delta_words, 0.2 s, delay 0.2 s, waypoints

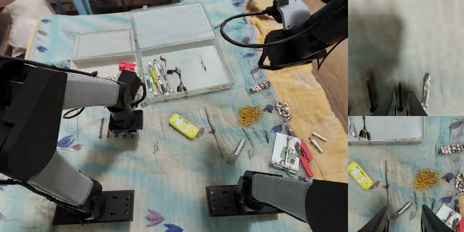R 221 313 313, -10 91 40, 97 0 24, 32. L -138 612 277, 2 100 5, 100 -2 5, 13. Camera 629, 2 88 48, 100 -2 0

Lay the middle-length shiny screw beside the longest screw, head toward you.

R left 90 down 84 near 27 tipnear 4 ccw 49 tipright 4 close 12 L left 22 up 55 away 8 tipaway 2 tipleft 1 open 1
